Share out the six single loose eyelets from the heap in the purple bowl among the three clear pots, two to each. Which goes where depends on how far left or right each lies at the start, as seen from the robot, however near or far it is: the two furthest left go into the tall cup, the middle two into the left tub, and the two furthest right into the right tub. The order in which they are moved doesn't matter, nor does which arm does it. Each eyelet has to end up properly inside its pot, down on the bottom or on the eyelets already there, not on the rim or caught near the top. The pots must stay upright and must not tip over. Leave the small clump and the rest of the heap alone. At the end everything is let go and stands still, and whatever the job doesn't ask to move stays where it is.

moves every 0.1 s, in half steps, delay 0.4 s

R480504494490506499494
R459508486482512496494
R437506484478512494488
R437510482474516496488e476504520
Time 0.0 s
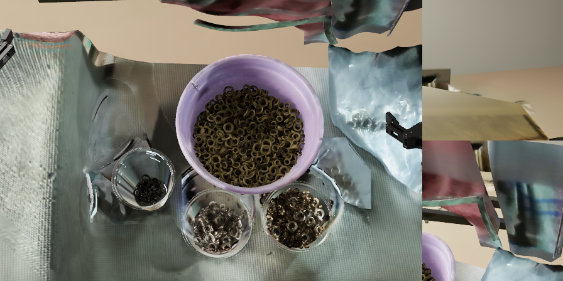C573 R579721331474559576594500533064e578683222 L416689348520526594598502479065e429680228

R433508484474516496488e487500529
R443508483473516491488
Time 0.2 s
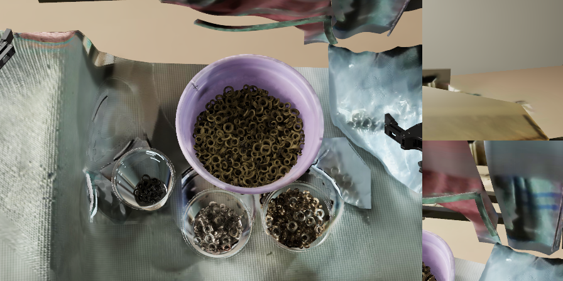C573 R579722330476562575596501530062e577683222 L416689348520526594598502479065e429680228

R439506484473516491488
R433504484474514494488e492490566
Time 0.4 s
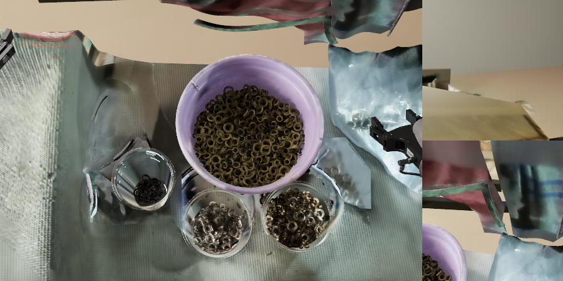C573 R570723328482570569597503523053e571684224 L416689348520526594598502479065e429680228

R435506482474514494488e497484574
R441506483475514492490
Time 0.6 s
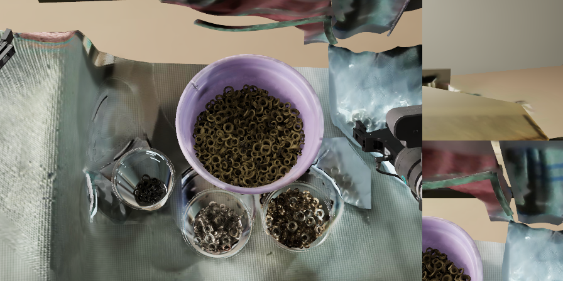C573 R566725326486575564598503517047e570684226 L416689348520526594598502479065e429680228

R447504487475514492494
R453504490474514494500
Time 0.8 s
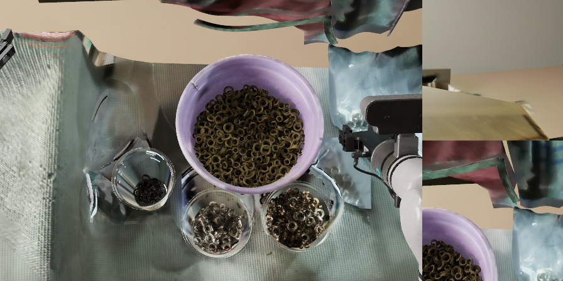C573 R557726323493584554600503508036e568683234 L416689348520526594598502479065e429680228

R453506490474516496500e467460577
R451510489472514495500e467456573
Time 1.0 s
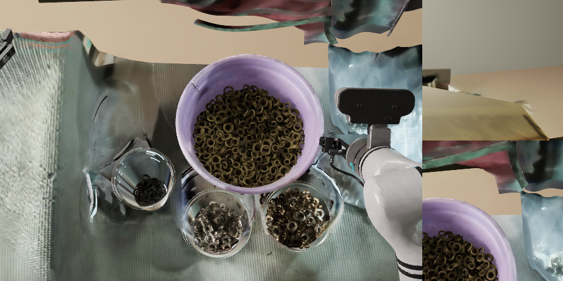C573 R550727321498589546600502501028e567681241 L416689348520526594598502479065e429680228

R443524487476512494500
R423538481480512496500
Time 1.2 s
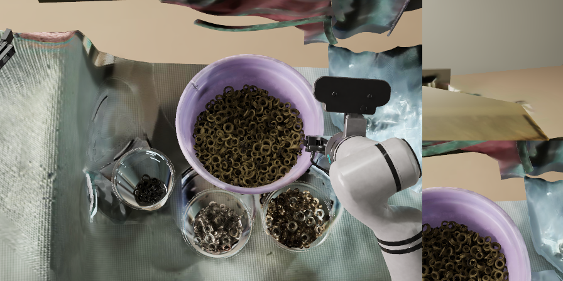C573 R546728319503593537600499495024e566678250 L416689348520526594598502479065e429680228

R432540480484508499500
R455530490488504499500e477470528
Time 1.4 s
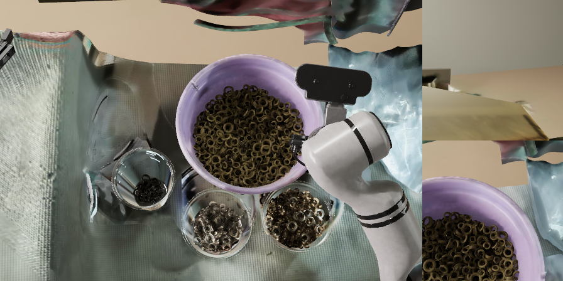C573 R541730317506596526599497488024e562675257 L416689348520526594598502479065e429680228

R478516496494502499500e498480524
R496500504
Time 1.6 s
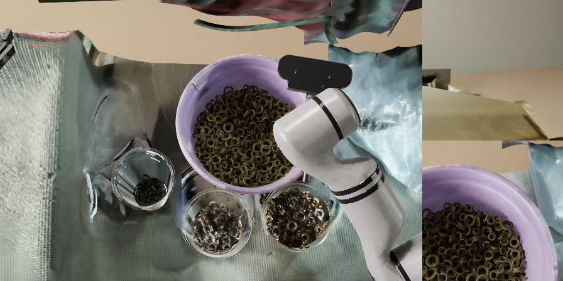C573 R535733316510598518598494483024e557671262 L416689348520526594598502479065e429680228

hold
hold
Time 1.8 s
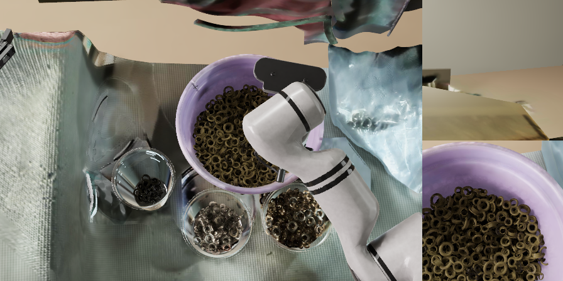C573 R529737314510599512598492480024e552668264 L416689348520526594598502479065e429680228

hold
R505512512 L519508494494500501494
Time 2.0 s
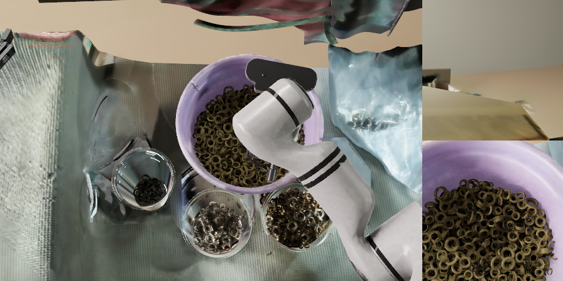C573 R527738313511599510598492480024e552667266 L416689348520526594598502479065e429680228

R508526523 L537518485486498503494
R513540533 L562532476478498504488
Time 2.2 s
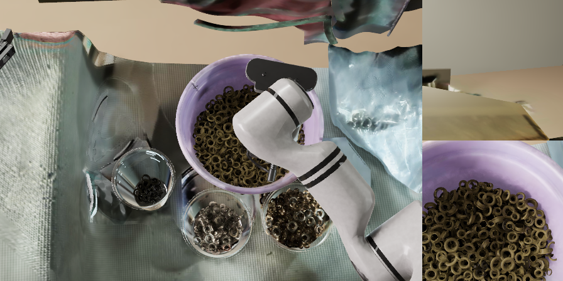C573 R527738313511599510598492480024e552666266 L416689348520526594598502479065e429680228

R512548539e503472528 L575540469471498505488e518508482
R509550529e504474526 L583544465469498505488e515506489
R508546521 L576544463469498509488
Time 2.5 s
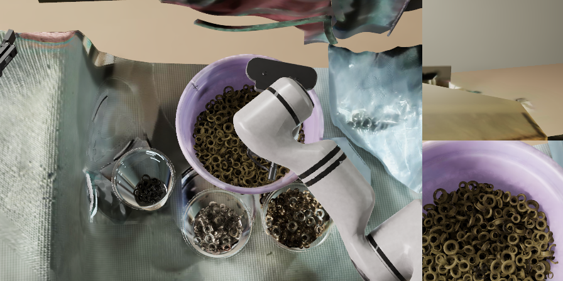C573 R528740315511599510598491480024e552666267 L419690347519529594598501480062e431681228

R503536508 L581542465469498507488
R500524502 L589538468469498507488
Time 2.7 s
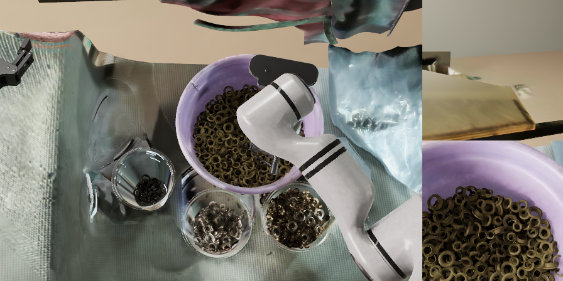C573 R529743317511599510598491480024e552665268 L423692345518535592598500481057e433682227

R496514500500500500494 L585536470469498505492e513496531
R496508500500500500494 L579532471473498506500e501492536
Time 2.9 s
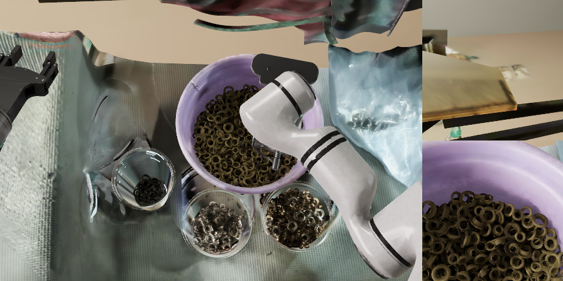C573 R530750321511599510598491480024e552662271 L434698341516549586598499482046e436682226

R496504500500500500488e503490508 L554524477479500508500
R498502498500500500489e507490511 L542516484485500507500
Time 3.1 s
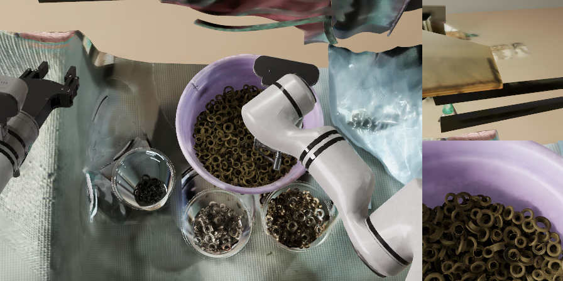C573 R531754322511599511598491480024e551661271 L443702337514559580599499483037e440683229

R500500498498500502491 L523508492492500501500
R500500502500500502494 L510502499e489498505
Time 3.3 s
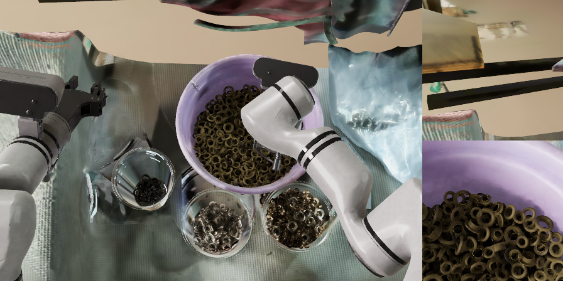C573 R531755322511599511598491480020e550661271 L453707334512568572599498485032e442682232

R502500502500500500495 Le488498501
hold
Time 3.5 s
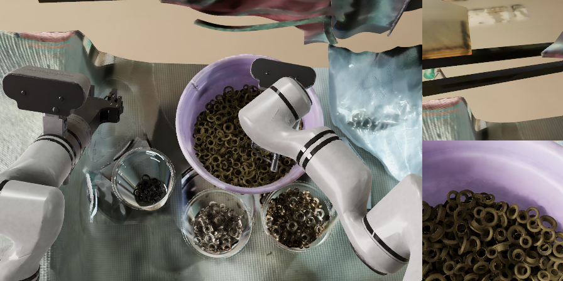C573 R530755322511599511598491480012e551660272 L458709331510573568599500485032e442681235

hold
hold
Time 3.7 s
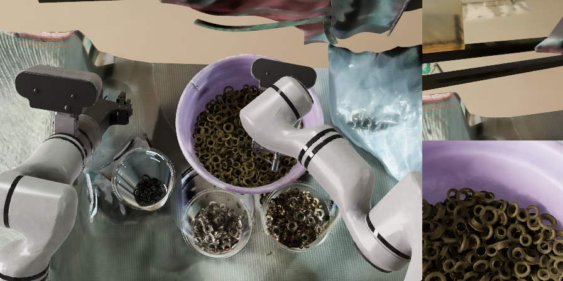C573 R530755322511599510598491480005e551660272 L460709331511574566599500485032e443681236

R500500500500500500504
R500478500 L518510496498498502500
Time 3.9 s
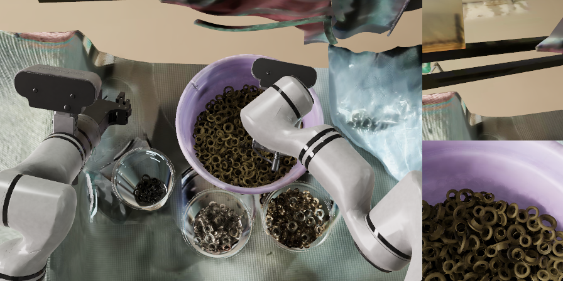C573 R530755322511599510598491480004e551660272 L460710331510574566599500485032e442681237

R500456500502500502500 L535518493494496501500
R504424498502498504500 L565530490488496503500e497488532
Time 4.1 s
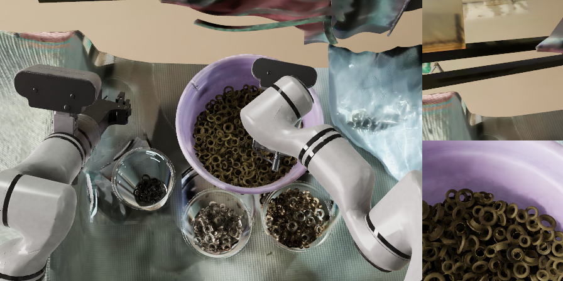C573 R530755322511599510598491480004e551660272 L460710331510574566599500485032e442681237

R509400491502496504500 L577538489486496505500e470472560
R514406457505494507500 L583540490485498509500
R522426418505492509500e587530472 L583544490483496510500
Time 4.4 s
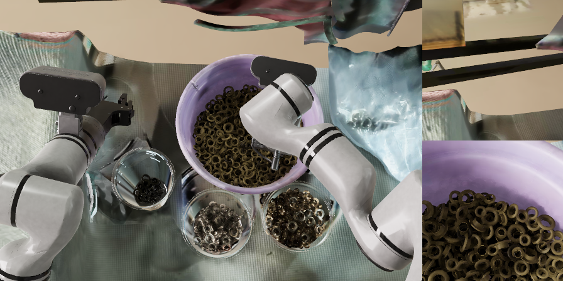C573 R529752322510599511598492481004e553660273 L462711330509575565599500486032e442681237

R531468384503492510500e587542448 L593552488485498507500
R531494378503492510500 L591560490488498505500
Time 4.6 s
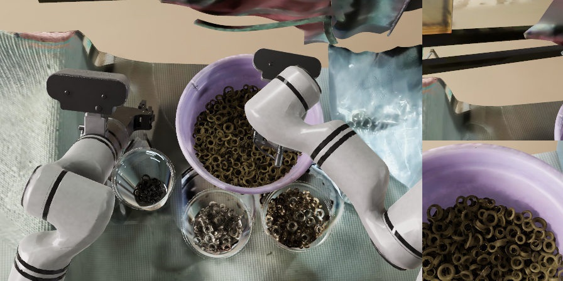C573 R529743321508599511598494482004e558661273 L470715329508579561599498489032e442679241

R526534388501494508500 L575566491490498503500
R520560411503494508500 L565564492
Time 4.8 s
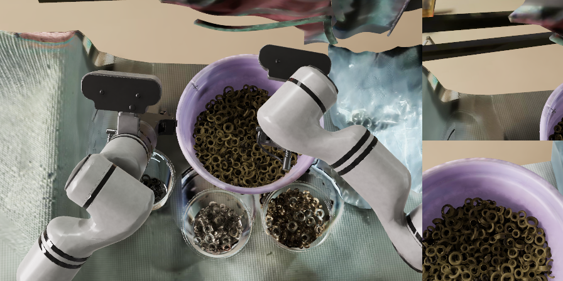C573 R529733316504599515599498485004e565663271 L478720327504583556600501492032e443676247

R511562449501498506500 L541552496498502500500
R506556482 L528536497498502500500
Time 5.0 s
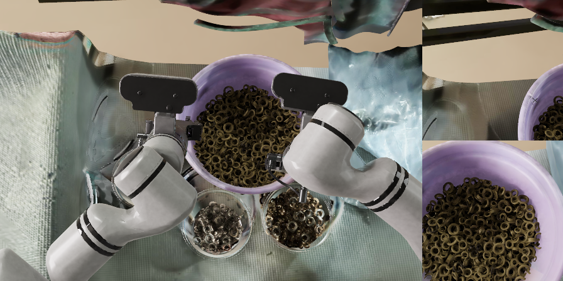C573 R532729304500599517599502488004e574667265 L487727326501586551600503493032e448673252

R502530500e511500491 L514516499e507486517
R500510498e508496503 L508502501e501490510
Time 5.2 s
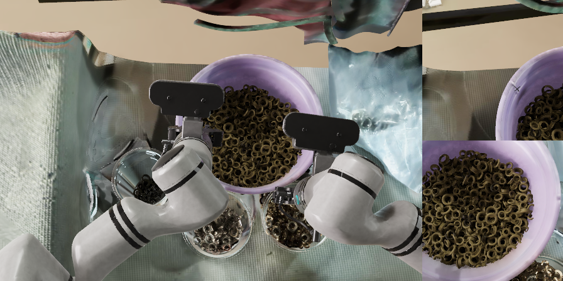C573 R534734293496598518600505492004e580672257 L494734325500588548600503494032e452671255

L500498504
hold
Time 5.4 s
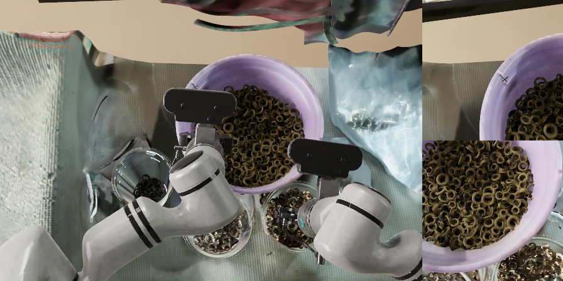C573 R535739289495598518599507492004e583675251 L497739325500588547600503494032e453670256

hold
R500512498 L501508516
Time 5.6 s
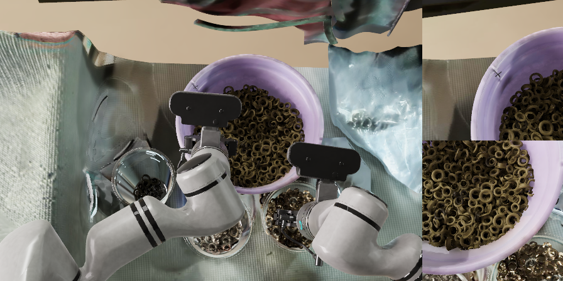C573 R535743289494598518599507492004e584675249 L499741324500588547600503494032e454669258

R500522498 L501518530
R502528498 L504526543
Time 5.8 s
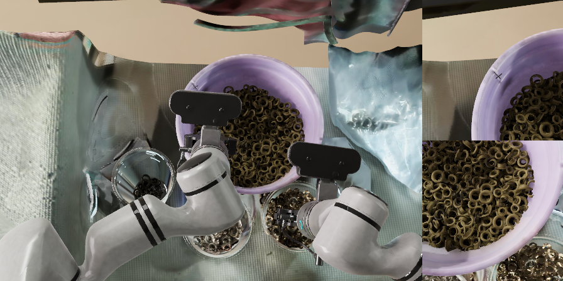C573 R535743289495598518599507492004e584675250 L499741324500588547600503494032e454668258

R500530498 L508534549e533462531
R500526498 L509538537e536462527
R498518498 L505534531
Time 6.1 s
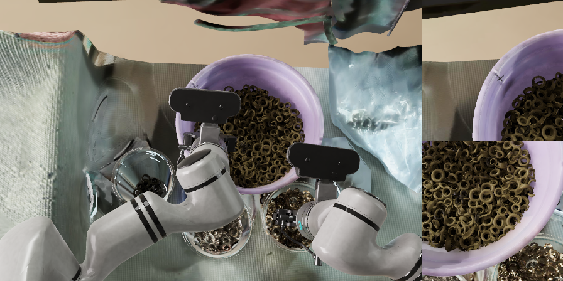C573 R535744289495598518599507492004e584675249 L498742327500588547600503494032e455667259

R498510500500500500518e507494509 L507530517
R498504498500500500518e509492511 L511522507e533472513
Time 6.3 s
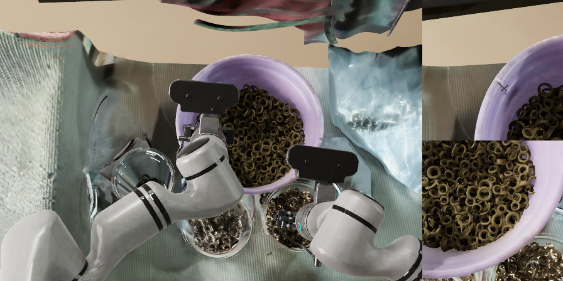C573 R535747289495598518599507492004e584675248 L498746331500588547600503494032e457665261

R502498502500500500513 L510510503500502500494
L506504501500500500488
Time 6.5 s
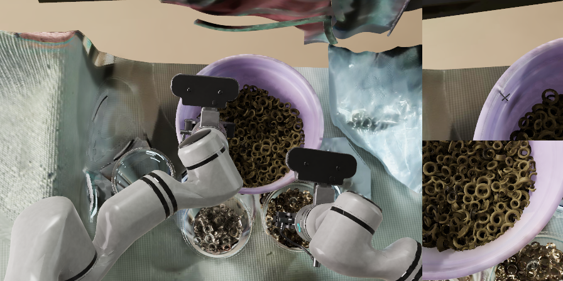C573 R535749289495598518599507492004e584675248 L498750335500588547600503494032e460662264

R512500501 L504502498500500500488
R526500500 L506504497498500498488
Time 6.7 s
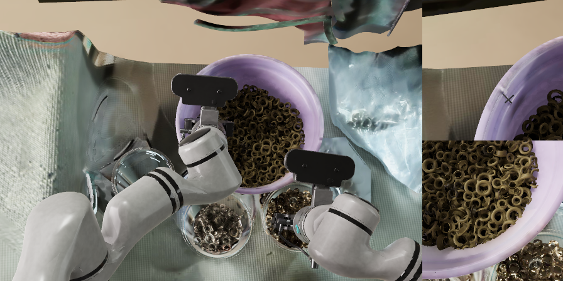C573 R535750289495598518599507492014e585675248 L498754336500588547600504494031e463659265

R532500497 L505504494498500500489
R532500497 L503502494500500500491
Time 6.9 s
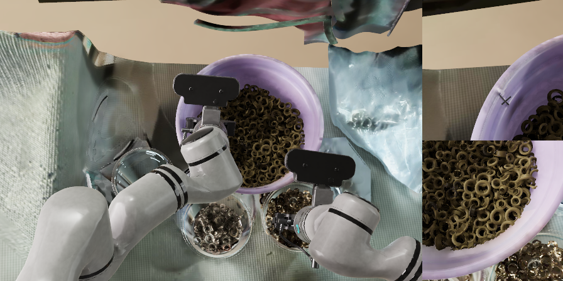C573 R535750289495598518599507492021e585674249 L499754337500588547600504494027e465657266

R518500498 L501502494500500500492
R506500501 L500504496498500500495
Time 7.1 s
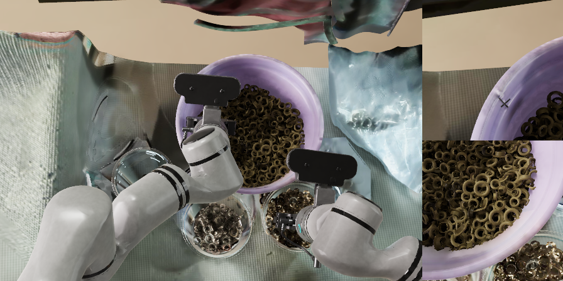C573 R537750289494598518599507492021e586674248 L499754337500588548600504494018e466657266

R498498500 L498502496498500500495
L500502496500500500504
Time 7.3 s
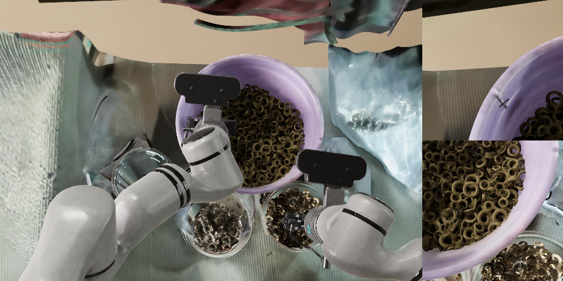C573 R540750288495598518599507492021e589674247 L499754337500588548600503494015e466656266

L498502498
hold
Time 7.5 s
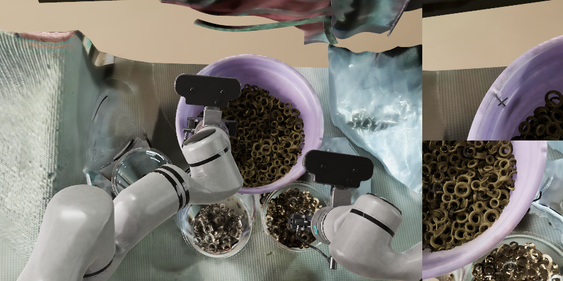C573 R542750288495598518599507492021e590673246 L499754337500588548600503494015e466656266

hold
hold
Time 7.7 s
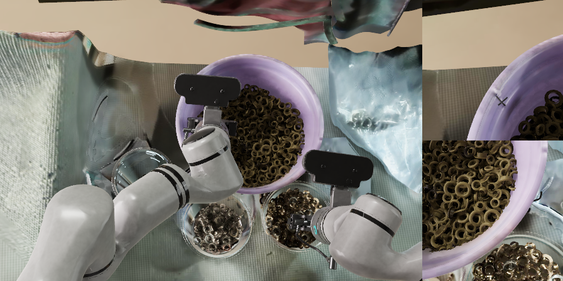C573 R541750288495598518599507492021e590673246 L499754337500588547600503494015e466656266

hold
hold
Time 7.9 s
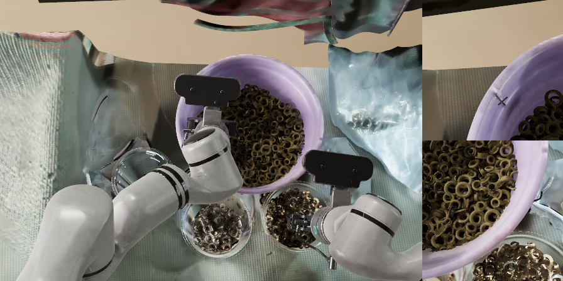C573 R541750288495598518599507492021e590673246 L499754337500588548600503494015e465657266

hold
R500476500 L500482498496500502500
R500454500 L500460498494502501500
R497424512 L502422504492502499500
R494404520 L495396506490502501500
R480428562506490497500 L480388494486502501500
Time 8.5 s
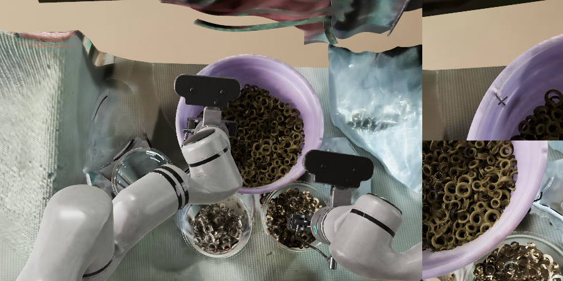C573 R541749288495598518599507491021e590673247 L499754336500588547600503494015e465656266

R469462596509480493500 L470392477484504501500
R462484611509480493511e446472567 L440428452478506502500
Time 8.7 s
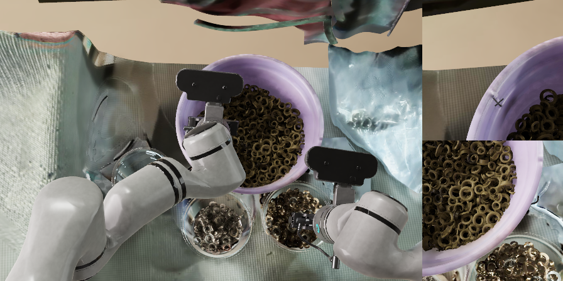C573 R541743288494598517599507491021e591672249 L500749335500590544600503492015e462654269

R457496615507482495511e438474559 L424464431472506501500
R459520601504486496507 L409490415470504503500
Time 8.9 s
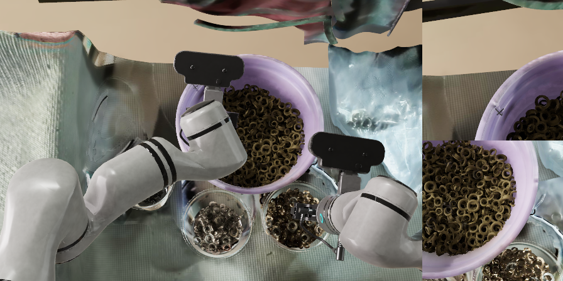C573 R540734292495598518599507492021e589669255 L499738334500592539600503491015e457649273

R462534591506490497500 L413496414472506501500
R472536562504494496500 L423504423472506501500
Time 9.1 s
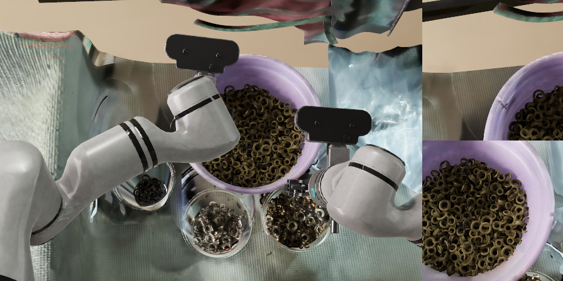C573 R538731302496598520600504500023e585666262 L496729330501595532599503488015e451644276

R478530540502494498500 L432508434474504502500
R488518517 L460520458484502501500
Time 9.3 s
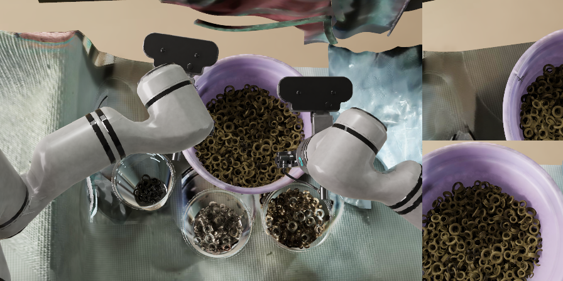C573 R534732314497598522600502506031e579663267 L487726322501598522599503485015e442642276

R495504506 L476534478492500499500
L493522491
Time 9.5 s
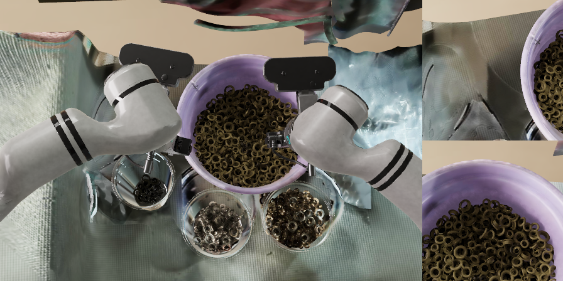C573 R531736322497597523600500509032e574662271 L479726312500599511598502482015e435642275

L500506498
L506500505
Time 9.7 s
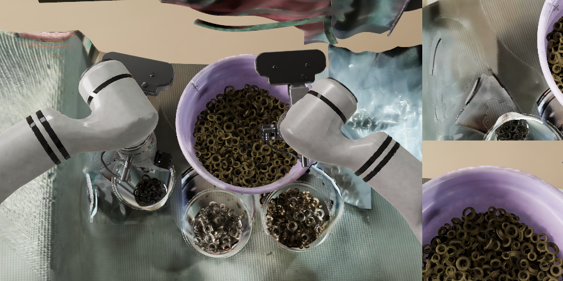C573 R529739326498597524599500511032e571661272 L472728306500600502598501480015e430643274

L506500505
L504498504
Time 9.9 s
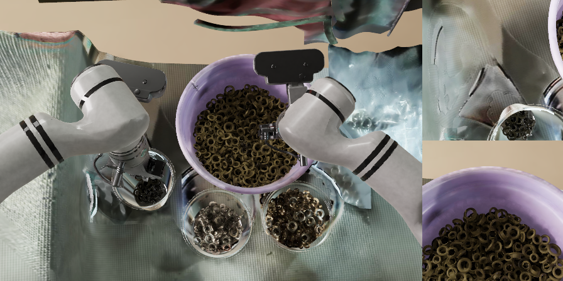C573 R529739326497597524599500511032e571661272 L470731304500600500598500480015e429644273

L504498504
L504498504
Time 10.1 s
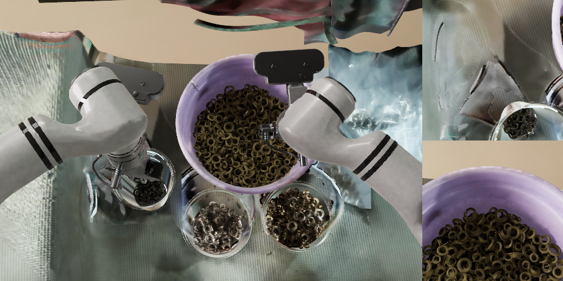C573 R529739326497597524599500511032e571661272 L470731304500600499598500480015e429645272

L504498504
L504498504
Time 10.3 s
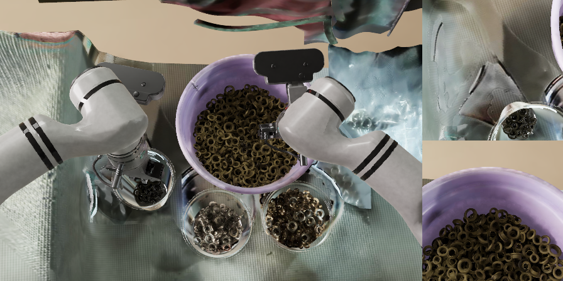C573 R529739326497597524599500511032e571661272 L470731304500600499598500480015e429645272

L504498504
L504498504
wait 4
R499512514 L500516500
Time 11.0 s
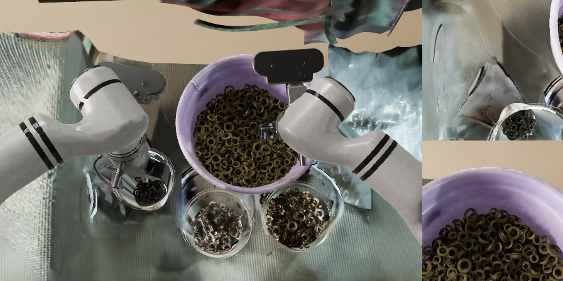C573 R529739326498597524599500511032e571661272 L470731304500600500598500480015e429645272

R497522528 L500532500
R493534537 L498550496
R490542545 L500558496
R491546533 L501556494
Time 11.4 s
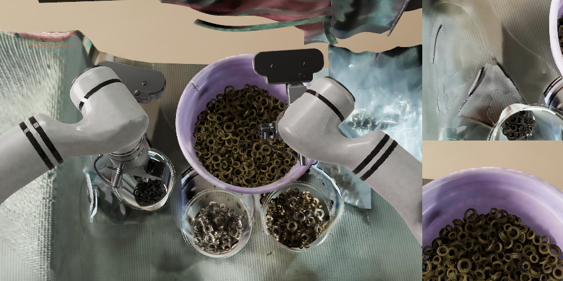C573 R529740327498597524599500511032e570661272 L470732304500600500598500480015e429645272

R490546521 L501550494
R491536507 L500538496
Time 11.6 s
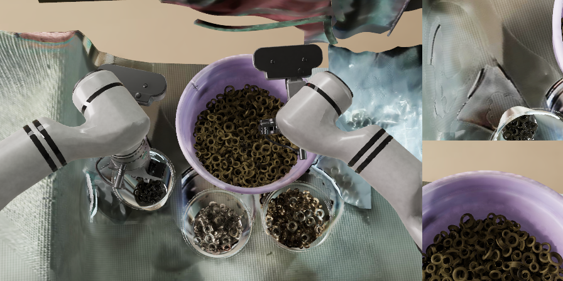C573 R529743330498597524599499512032e567660273 L470736305500600500598500480015e430647272

R492524501 L500526496
R492514499500500502494 L500514498500500500514
